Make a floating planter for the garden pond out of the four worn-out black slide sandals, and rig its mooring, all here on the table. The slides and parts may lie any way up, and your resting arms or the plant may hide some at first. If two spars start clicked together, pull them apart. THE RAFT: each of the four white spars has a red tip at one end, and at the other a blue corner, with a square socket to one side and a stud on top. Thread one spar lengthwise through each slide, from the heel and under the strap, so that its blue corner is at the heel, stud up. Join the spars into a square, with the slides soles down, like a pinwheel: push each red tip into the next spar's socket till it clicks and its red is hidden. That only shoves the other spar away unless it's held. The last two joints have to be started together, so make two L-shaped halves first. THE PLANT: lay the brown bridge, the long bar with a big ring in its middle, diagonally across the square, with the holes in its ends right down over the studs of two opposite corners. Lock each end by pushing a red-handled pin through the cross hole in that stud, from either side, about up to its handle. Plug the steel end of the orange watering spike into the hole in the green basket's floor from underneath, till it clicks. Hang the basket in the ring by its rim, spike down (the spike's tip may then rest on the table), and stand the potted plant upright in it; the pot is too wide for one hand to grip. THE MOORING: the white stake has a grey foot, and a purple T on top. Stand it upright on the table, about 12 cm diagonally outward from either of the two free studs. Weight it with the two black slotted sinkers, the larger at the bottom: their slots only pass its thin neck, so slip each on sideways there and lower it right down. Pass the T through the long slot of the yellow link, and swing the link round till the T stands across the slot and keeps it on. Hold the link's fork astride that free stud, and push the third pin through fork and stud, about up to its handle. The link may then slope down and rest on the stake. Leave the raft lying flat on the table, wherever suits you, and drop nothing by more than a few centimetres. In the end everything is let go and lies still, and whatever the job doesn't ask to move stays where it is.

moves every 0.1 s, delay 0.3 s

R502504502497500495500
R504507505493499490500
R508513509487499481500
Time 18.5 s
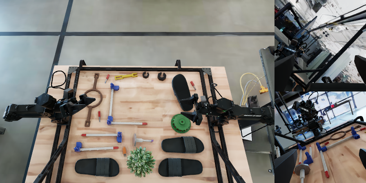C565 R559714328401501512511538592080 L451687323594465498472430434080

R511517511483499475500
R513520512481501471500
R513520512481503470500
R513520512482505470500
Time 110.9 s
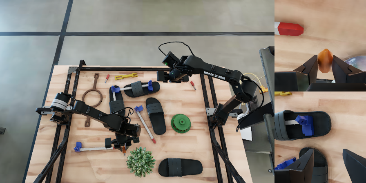C565 R546724370472594517596526512036 L486754279509586450598500518018

L507452504502504495490
L514460508503507490490
L527477514507512482490
L536489518509516477490
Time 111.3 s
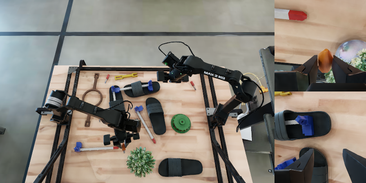C565 R546724370472594517596526512036 L486738281509586450599499517018

L542496521512519474490
L545498522514520473490
L546499522516519473490
L546499523518519473490
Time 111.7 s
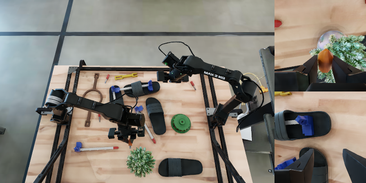C565 R546724370472594517596526512036 L500732287525586456595469494018

L545498523520519475490
L545498523522518476490
L546500523523518477490
L545503523524517477490
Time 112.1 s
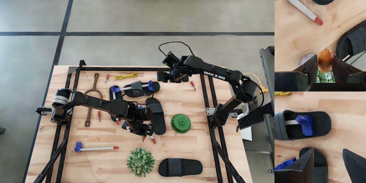C565 R546724370472594517596526512036 L520732297549581467568442456018

L545506524526516479490
L545509523527515480490
L546511523529514481490
L546514523530513481490
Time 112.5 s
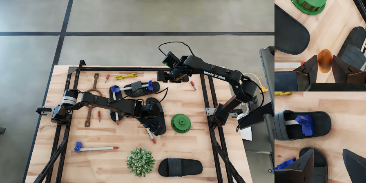C565 R546724370472594517596526512036 L536733305564573477539443427018

L545514523531511483490
L544514523531510484490
L540511519526508488490
L537511514520506491490
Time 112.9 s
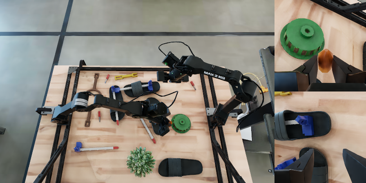C565 R546724370472594517596526512036 L557740315580559492508477403018

L528507508510502495490
L521506503504500498490
L511501500
L503500499
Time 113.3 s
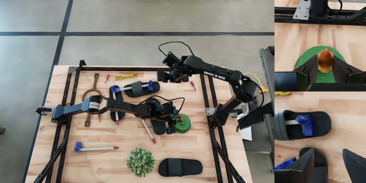C565 R546724370472594517596526512036 L569744320586551499499499400018

hold
hold
hold
hold
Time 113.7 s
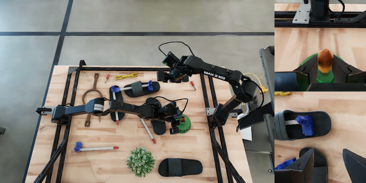C565 R546724370472594517596526512036 L572745320586551499499499400018

L501503501
L501506499
L501508501
L500510500
L500509501
L500510500
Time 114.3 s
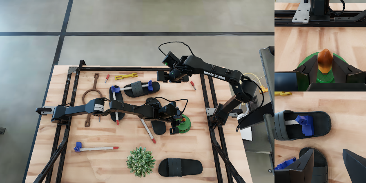C565 R546724370472594517596526512036 L572747320586550499499499400018

L501508500
L500510500
L500507500
L499505500
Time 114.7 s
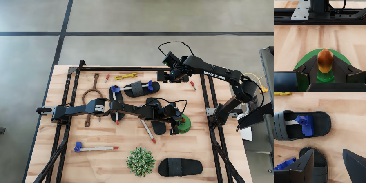C565 R546724370472594517596526512036 L572749320587549499499499400018

L499503500
L499504500
L499503501
L499504500
